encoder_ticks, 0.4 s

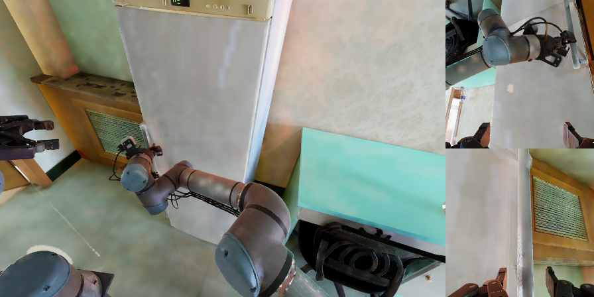R joints 149 -18 39 -172 -128 19, 534 401 159, 88 29 -37, -31 95 0, 51. L joints 116 -141 135 -125 -152 47, 242 451 452, 65 -67 -35, 72 70 0, 87. Camera -112 18 773, 74 6 -67, 11 -99 3
3747,1841,2489,94,597,2268,51,3364,449,3587,626,313,2581,87

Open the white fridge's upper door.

3730,1911,2367,140,612,2258,50,3364,449,3587,626,313,2581,87
